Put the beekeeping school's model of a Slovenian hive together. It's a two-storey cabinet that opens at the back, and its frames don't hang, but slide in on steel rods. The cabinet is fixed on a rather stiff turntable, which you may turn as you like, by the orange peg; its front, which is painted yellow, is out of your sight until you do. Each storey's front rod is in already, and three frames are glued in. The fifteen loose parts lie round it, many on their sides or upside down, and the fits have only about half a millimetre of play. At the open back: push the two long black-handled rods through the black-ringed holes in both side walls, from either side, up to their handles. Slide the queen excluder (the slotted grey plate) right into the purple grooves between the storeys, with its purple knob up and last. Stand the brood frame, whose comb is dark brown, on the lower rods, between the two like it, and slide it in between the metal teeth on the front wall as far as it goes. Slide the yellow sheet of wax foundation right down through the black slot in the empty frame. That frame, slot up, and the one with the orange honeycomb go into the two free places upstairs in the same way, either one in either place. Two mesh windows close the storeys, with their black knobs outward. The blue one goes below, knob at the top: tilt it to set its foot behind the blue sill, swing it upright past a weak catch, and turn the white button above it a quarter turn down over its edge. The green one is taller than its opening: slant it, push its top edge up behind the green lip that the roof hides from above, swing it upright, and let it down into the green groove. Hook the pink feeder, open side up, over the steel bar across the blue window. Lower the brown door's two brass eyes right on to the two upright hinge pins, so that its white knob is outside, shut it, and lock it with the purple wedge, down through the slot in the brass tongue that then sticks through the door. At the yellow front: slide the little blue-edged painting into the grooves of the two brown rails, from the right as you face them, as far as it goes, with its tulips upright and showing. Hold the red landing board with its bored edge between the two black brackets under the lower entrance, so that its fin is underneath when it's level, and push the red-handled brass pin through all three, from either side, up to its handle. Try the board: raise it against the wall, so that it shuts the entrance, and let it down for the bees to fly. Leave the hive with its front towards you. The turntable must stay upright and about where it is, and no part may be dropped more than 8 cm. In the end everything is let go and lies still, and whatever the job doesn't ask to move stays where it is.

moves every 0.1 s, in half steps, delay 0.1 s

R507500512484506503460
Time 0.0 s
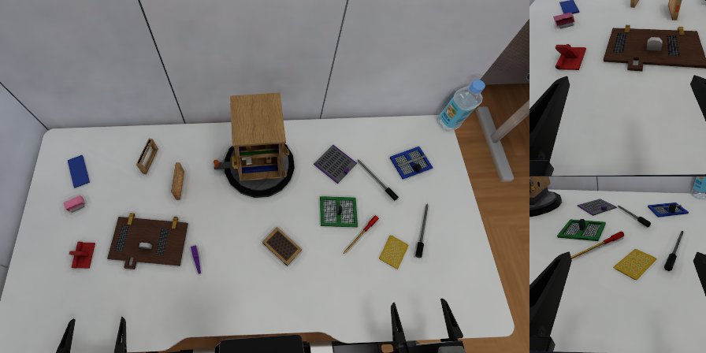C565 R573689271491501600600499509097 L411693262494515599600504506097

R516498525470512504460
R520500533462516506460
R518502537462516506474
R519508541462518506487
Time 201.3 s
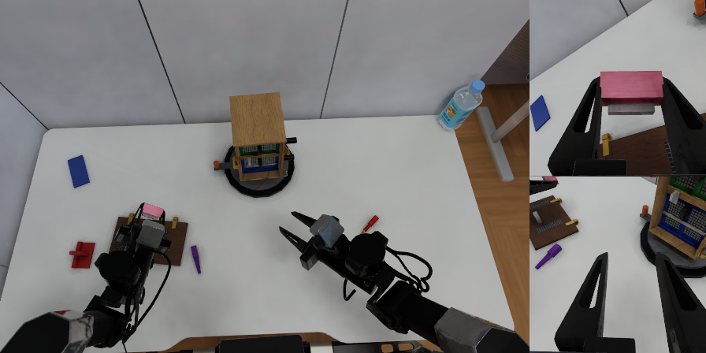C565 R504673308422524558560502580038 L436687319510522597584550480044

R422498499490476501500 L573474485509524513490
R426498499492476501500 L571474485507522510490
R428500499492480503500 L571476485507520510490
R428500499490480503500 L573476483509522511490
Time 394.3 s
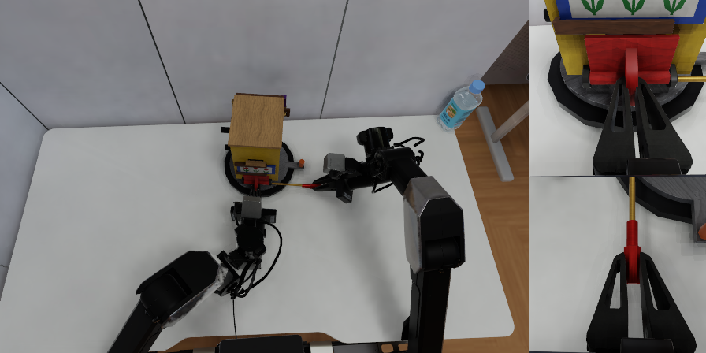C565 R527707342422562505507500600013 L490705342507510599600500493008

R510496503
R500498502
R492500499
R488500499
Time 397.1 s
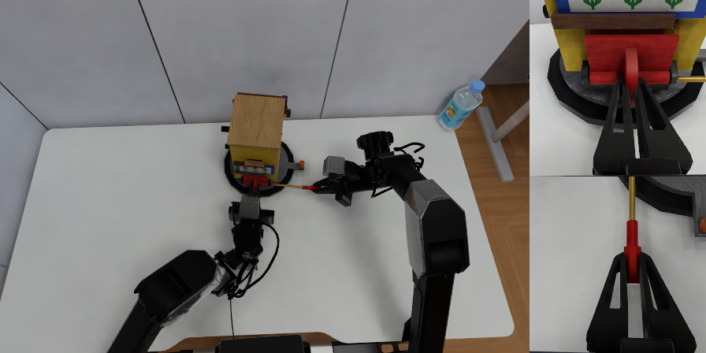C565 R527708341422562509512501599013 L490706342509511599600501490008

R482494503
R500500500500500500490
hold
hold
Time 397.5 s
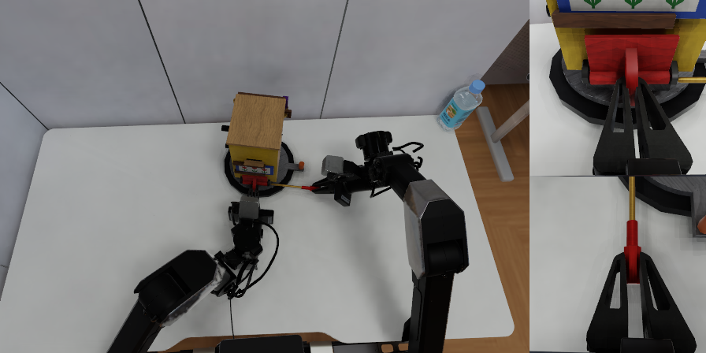C565 R527708341423563509512501599013 L489706342509511599600501491008

hold
hold
L500498498500504500493
L498496498500508500493
L498496498500506500493
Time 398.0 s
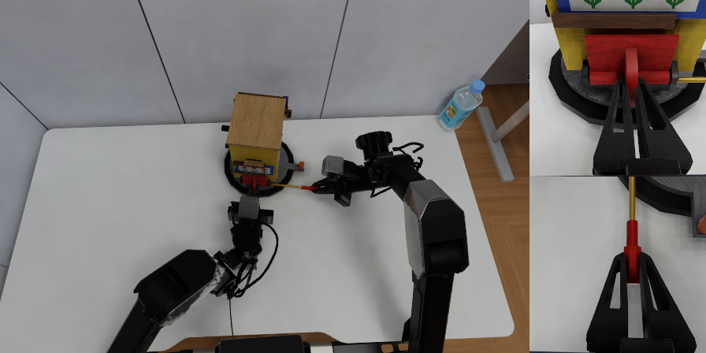C565 R527708341423563509512501599013 L489706342512511599599500488008

L498496498
L498496498
hold
hold
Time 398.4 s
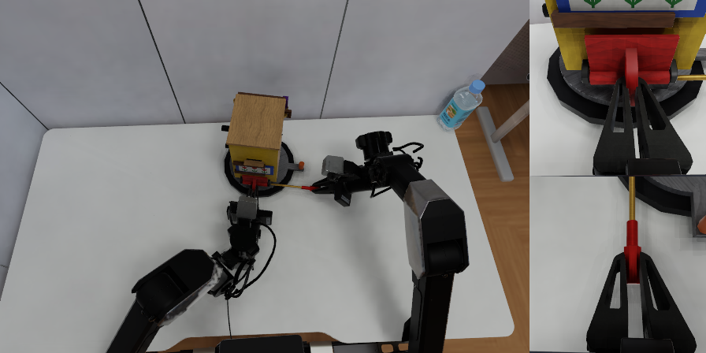C565 R527708341423563509512501599013 L489706341513512599599500487008

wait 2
R500498496
R502496494500502500490
R503494492
R505492490502504500490
R499494492
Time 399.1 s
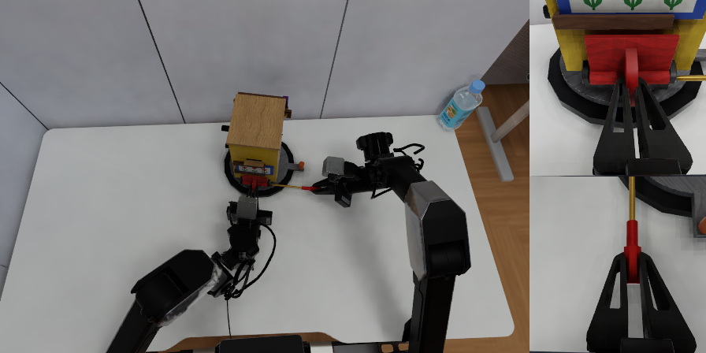C565 R527707340422562511513500599013 L489706341513511599599500487008

R490496493
R488500499
R488500499
R490500501
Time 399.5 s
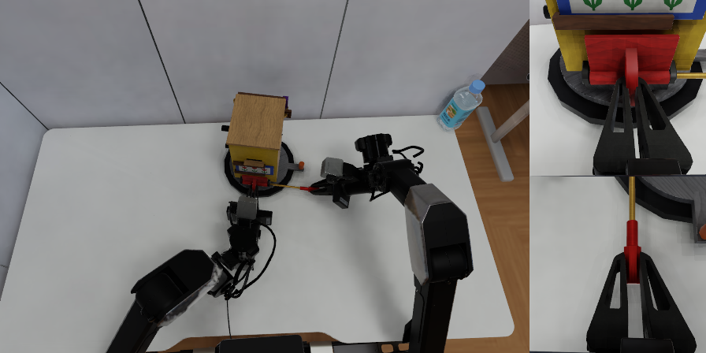C565 R525707340422562511514500599013 L489706341513511599599500487008

R490500503500498498490
R490500505
R490500505
R490502503
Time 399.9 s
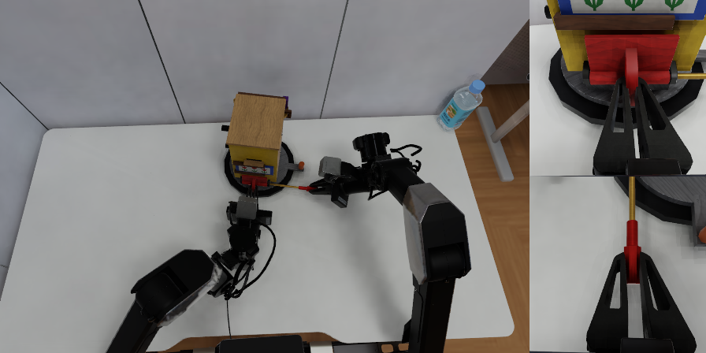C565 R524707340422562510513500599013 L489706341512511599599500488008

R492500503
R500500500
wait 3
R502502498500502500490
R506502496500504502490
R506502496
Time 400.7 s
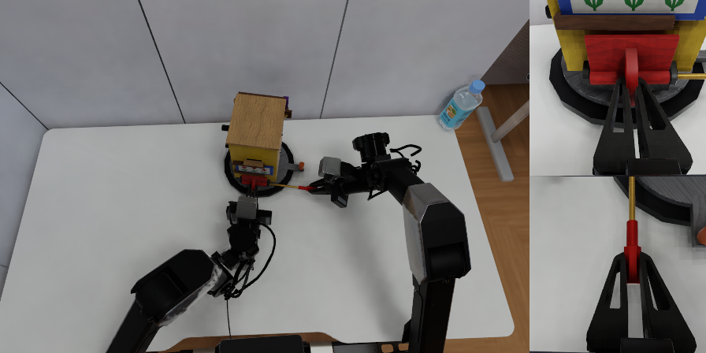C565 R524707340422562511514499599013 L489706341512511599599500488008

R504502498
hold
hold
L502500504502502500493
L501500508
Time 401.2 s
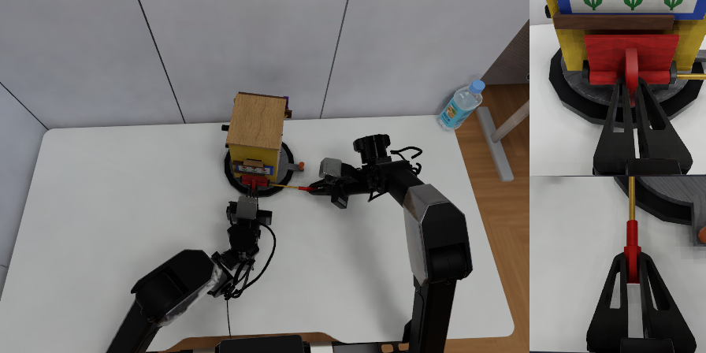C565 R524707340422561511514499599013 L489706341512511599599501487008

L499502508
L500502506
L500500506
L500500506
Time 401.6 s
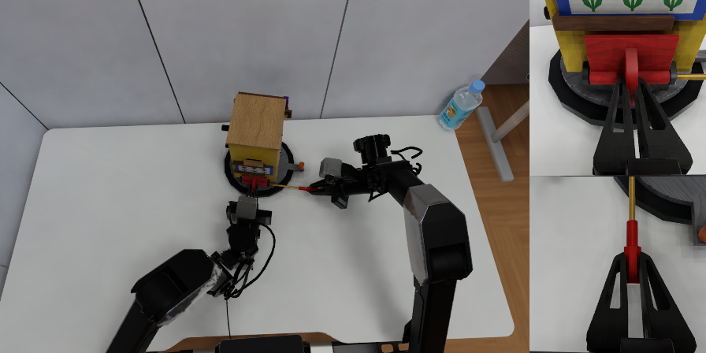C565 R525707340422561512514500599013 L489706342513511599599501487008

L500500506
L500500504
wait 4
R504498502
R508496503502498498490
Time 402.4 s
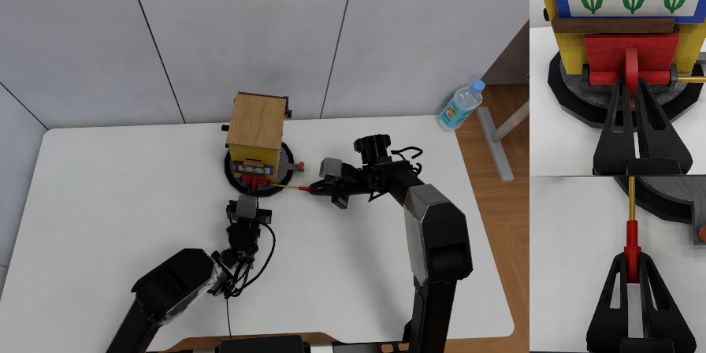C565 R525707340422562511515500599013 L489706342513510599599500487008

R512498505
R512500505
R502502504
R490502501498500500490
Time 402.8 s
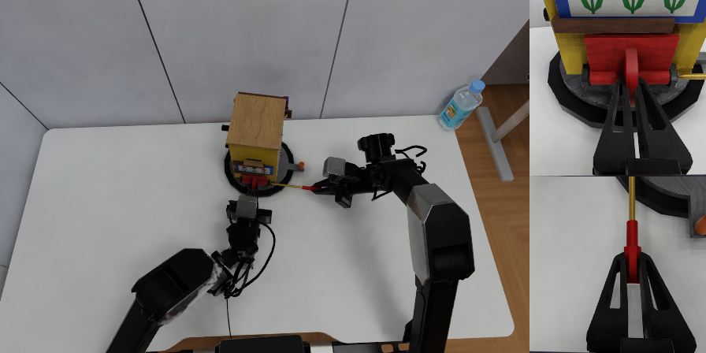C565 R527707340423562512514500599013 L489706342513510599599500487008

R486502501
R484502503
R486502501
R486502499
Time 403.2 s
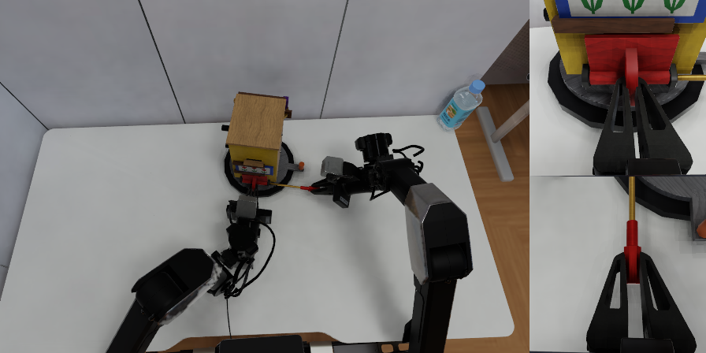C565 R525707340422562511514501599013 L489706342513510599599500487008

R488502499
R490502499
R492502499
R494502500
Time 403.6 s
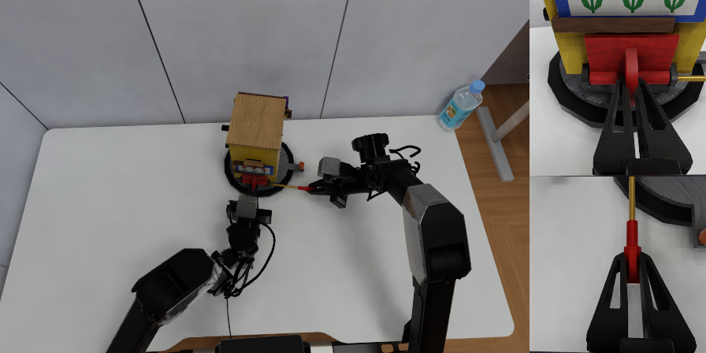C565 R524707340422562511514500599013 L489706342513510599599501487008

R496502500
R496502500
R496502500
R496502500
hold
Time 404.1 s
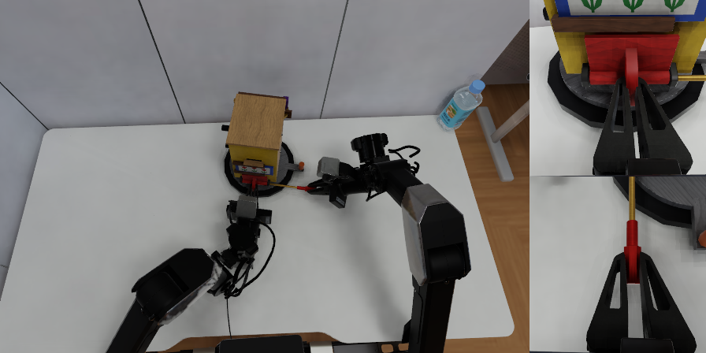C565 R523707340422562511514500599013 L489706342513511599599501487008

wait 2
R506500498
R512500499
R512500499
R512500499
R512500499
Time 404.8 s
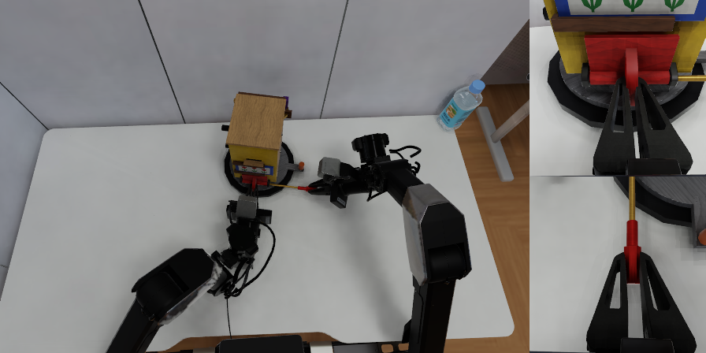C565 R524707340422562511514499599013 L489706342513511599599501487008

R510500499
R506502498
R504500498
R504500498
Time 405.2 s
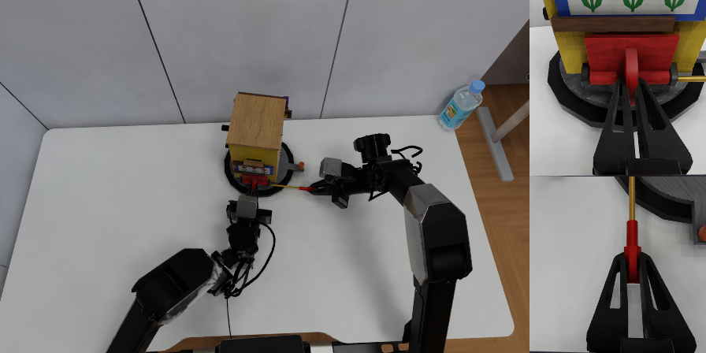C565 R525707340422562511514500599013 L489706342513511599599501487008

R504500500
R504500500
hold
hold
hold
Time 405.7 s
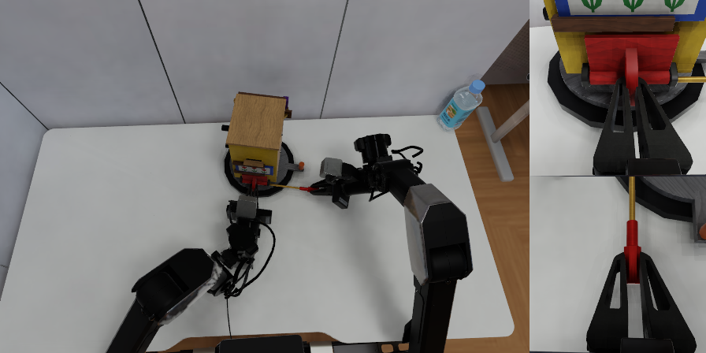C565 R525707340423562511514500599013 L489706342513511599599501487008

hold
L500498496
L501494492
L501496492
L502496494
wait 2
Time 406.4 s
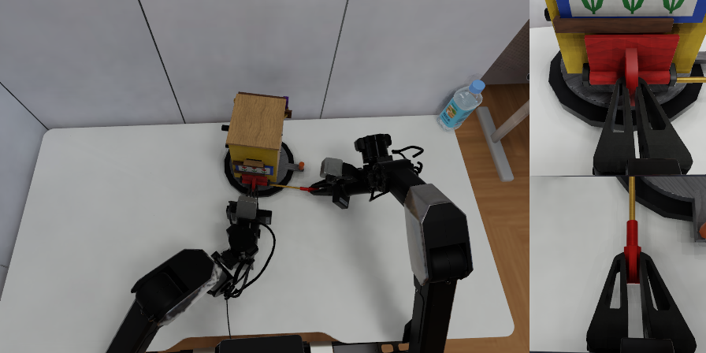C565 R525707340423562511514500599013 L489705341513510599599501487008

hold
R504500498
R506498498
R508496497500502500490
R508496497
R500496498
